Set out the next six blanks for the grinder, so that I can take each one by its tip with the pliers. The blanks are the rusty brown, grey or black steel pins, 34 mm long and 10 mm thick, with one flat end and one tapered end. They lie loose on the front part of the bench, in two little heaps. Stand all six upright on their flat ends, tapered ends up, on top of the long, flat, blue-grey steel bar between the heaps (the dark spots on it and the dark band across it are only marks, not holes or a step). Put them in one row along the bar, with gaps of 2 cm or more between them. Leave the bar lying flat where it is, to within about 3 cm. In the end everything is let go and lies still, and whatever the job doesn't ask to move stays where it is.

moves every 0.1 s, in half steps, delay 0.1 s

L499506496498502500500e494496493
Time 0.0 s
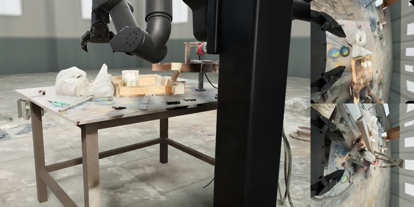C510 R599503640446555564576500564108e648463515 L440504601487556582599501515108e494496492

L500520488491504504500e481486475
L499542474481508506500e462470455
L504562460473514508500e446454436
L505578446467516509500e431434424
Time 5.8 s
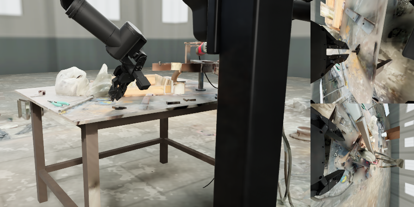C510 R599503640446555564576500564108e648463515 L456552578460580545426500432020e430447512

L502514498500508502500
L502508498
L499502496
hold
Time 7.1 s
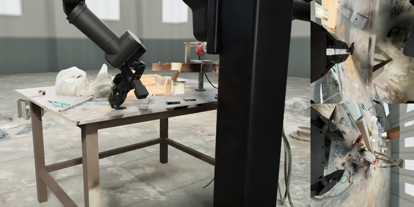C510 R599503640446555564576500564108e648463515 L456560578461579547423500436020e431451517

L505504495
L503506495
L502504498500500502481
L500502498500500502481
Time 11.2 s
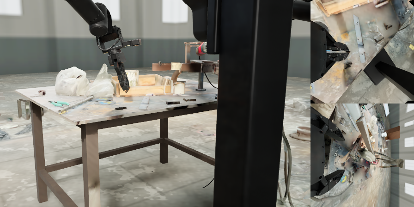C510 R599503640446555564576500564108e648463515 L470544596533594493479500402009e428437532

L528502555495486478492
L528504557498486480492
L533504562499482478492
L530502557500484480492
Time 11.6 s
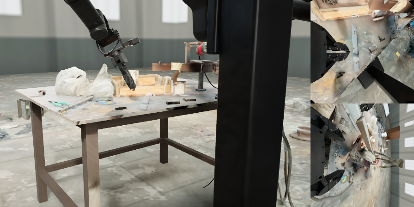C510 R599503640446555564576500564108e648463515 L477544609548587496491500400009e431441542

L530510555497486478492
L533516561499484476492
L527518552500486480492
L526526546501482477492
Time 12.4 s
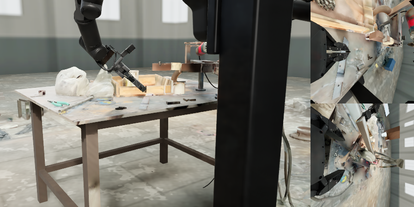C510 R599503640446555564576500564108e648463515 L488551628575565511514501401009e441458555

L500534498499496496492
L499516504
L500512502
L500510500
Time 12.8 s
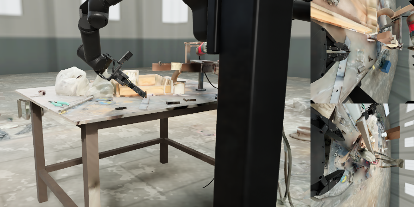C510 R599503640446555564576500564108e648463515 L488557628577562513517500401009e446465556

L500506500
L500502502500498498514
L502500502500498498511
L502500502502498498509
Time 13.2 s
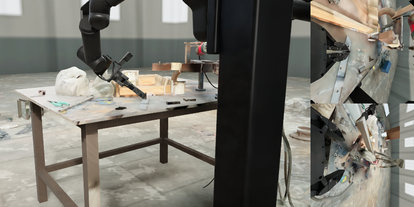C510 R599503640446555564576500564108e648463515 L488558628577562513517500401013e447466556

hold
hold
hold
hold
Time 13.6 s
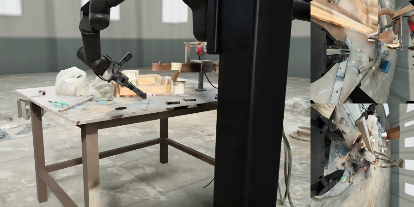C510 R599503640446555564576500564108e648463515 L488558628578561514518500402018e447466556

L483468497
L468434494
L473450499
L494482501
L505500497
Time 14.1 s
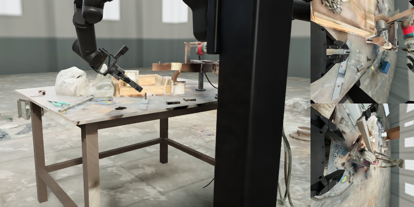C510 R599503640446555564576500564108e648463515 L484550628578561515518501402018e442461553

hold
hold
L498500488
L492500479
L477500458
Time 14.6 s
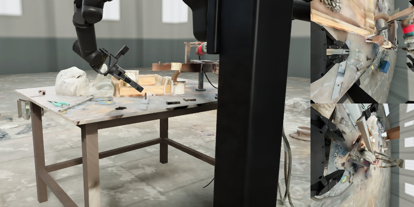C510 R599503640446555564576500564108e648463515 L484550626578561514518500402018e441460551

L470500443500498500500
L464500436500496500500
L466502434500496498500
L467504431
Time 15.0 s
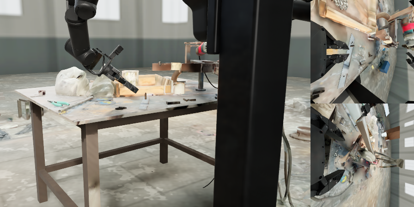C510 R599503640446555564576500564108e648463515 L477549614578560516520501402018e436458543

L480504455
L481502457500496500500
L474500444
L462506426498496498500
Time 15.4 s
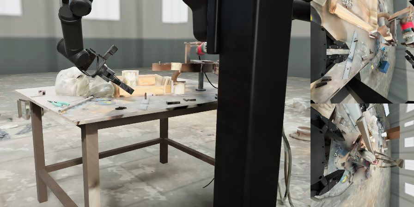C510 R599503640446555564576500564108e648463515 L473549606578560518522501402018e434456536

L480504453
L478504454
L472500443500498498500
L461506429498494500500
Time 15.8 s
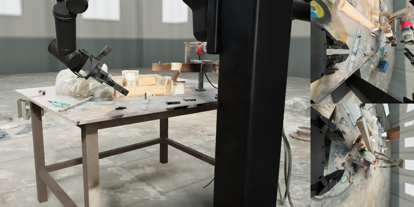C510 R599503640446555564576500564108e648463515 L468549596579559519523501403018e432455529

L475506450
L478506452500498498500
L474504444502498498500
L464512434
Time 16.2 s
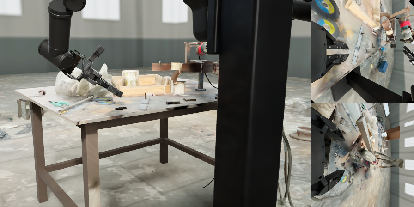C510 R599503640446555564576500564108e648463515 L463549585579558521525501403018e432454524

L476508454498496500500
L482508465
L483508467
L483510467498498500500
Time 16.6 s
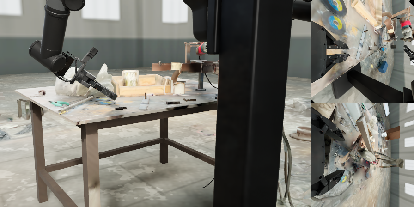C510 R599503640446555564576500564108e648463515 L458550577579558522527501404018e432454520

L486508472
L489506476
L492504481500498498500
L493506485
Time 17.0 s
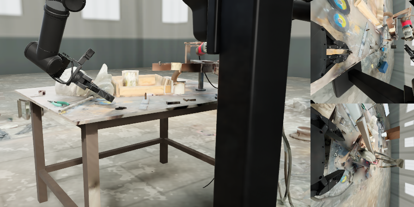C510 R599503640446555564576500564108e648463515 L455551572579557524528500404018e433456519

L495510485
L495508487
L495508487
L496508489
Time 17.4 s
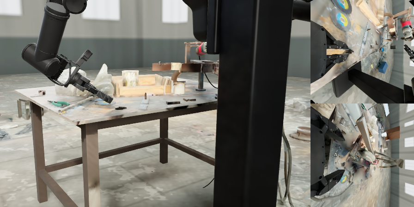C510 R599503640446555564576500564108e648463515 L454552570579557524529500404018e433457519

L498506492
L499504496
hold
hold
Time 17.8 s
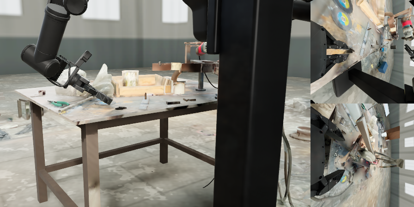C510 R599503640446555564576500564108e648463515 L454553569579557523529500404018e434458519

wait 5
L511502502
L521504504
L526504507
L526504509
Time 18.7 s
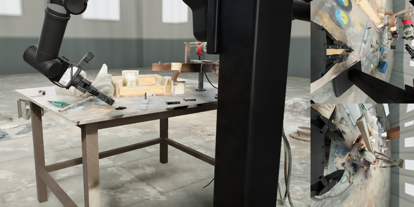C510 R599503640446555564576500564108e648463515 L457554570579557523529500404018e433458519

L524510507
L520516506
L513520503
L504522497
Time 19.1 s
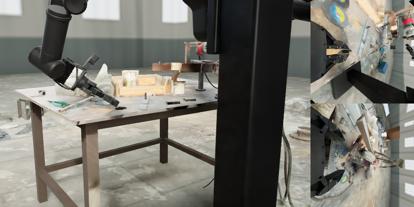C510 R599503640446555564576500564108e648463515 L461557571579557523528500404018e434459520

L500514498
L502508498
L504504499
L506502501
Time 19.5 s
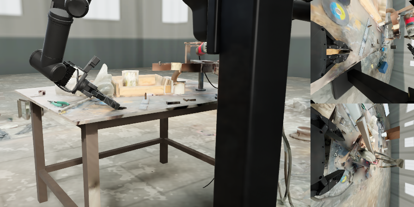C510 R599503640446555564576500564108e648463515 L461559571579557523529500404018e435460521

L508504500
L506504501
L502504502500502502482
L502502500500502500482
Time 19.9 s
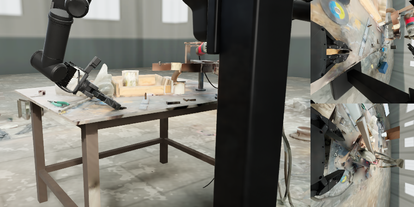C510 R599503640446555564576500564108e648463515 L462560571579557523528500404012e435461521

L500500502500500500489
L500500500500500500493
L500500500500500500493
L500500500500500500493
L500484500
L500470500
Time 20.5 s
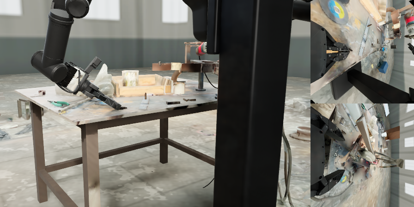C510 R599503640446555564576500564108e648463515 L463559571579557523528500404008e434460521

L499476504
L501490504
hold
hold
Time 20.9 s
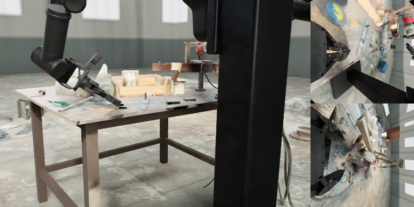C510 R599503640446555564576500564108e648463515 L463556571579557523528500404008e432454518

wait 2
L498474500497508513493
L498450500493518526493
L497432517498520529493
L502438518500522529493
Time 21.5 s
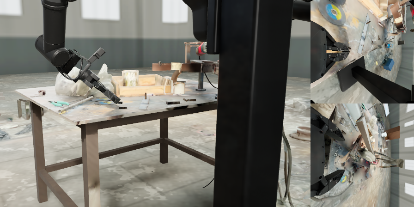C510 R599503640446555564576500564108e648463515 L462551569572568513520498402008e430446513

L501456516502522530493
L500472512502522530493
L504484507500522531493
L502490508501522533493
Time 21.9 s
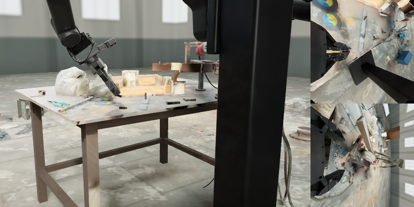C510 R599503640446555564576500564108e648463515 L461545570556583501504499400008e430438506

L504492509503522532493
L504494509505522532493
L512494518507522531493
L520494527506522529493
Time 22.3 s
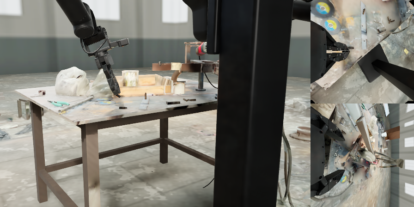C510 R599503640446555564576500564108e648463515 L461545571533594495489499401008e430436505

L534494544506524529493
L540496555507524531493
L549496559508524527493
L549498557509522523493
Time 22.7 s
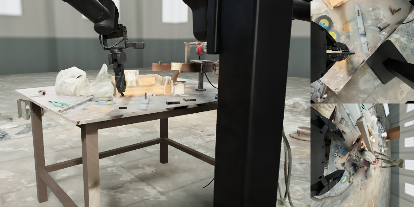C510 R599503640446555564576500564108e648463515 L466544580509600497473499404008e428438514

L538500543506516517493
L537500541506514517493
L539500551509516523493
L539502541506516517493
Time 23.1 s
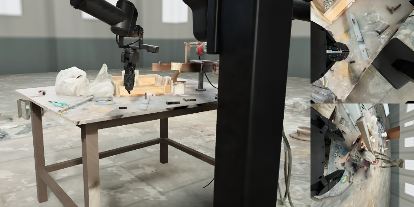C510 R599503640446555564576500564108e648463515 L473544592493600503462500407008e429443530

L539504539506516517493
L535504552511518522493
L536506544508516517493
L531512541508514517493
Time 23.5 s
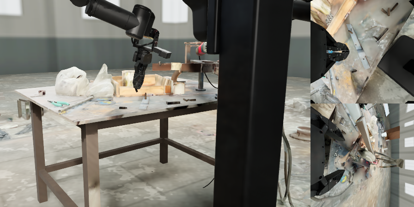C510 R599503640446555564576500564108e648463515 L481544602480597511451500413008e434447547

L531514553513516522493
L531514539510514516493
L525526532510514518493
L522534538515518523493
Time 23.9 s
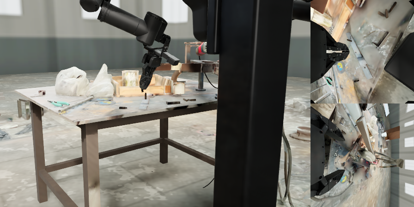C510 R599503640446555564576500564108e648463515 L486546612469592523442501418008e442451560

L521544524517522525493
L511548512517520525493
L503544495507512515493
L500532492
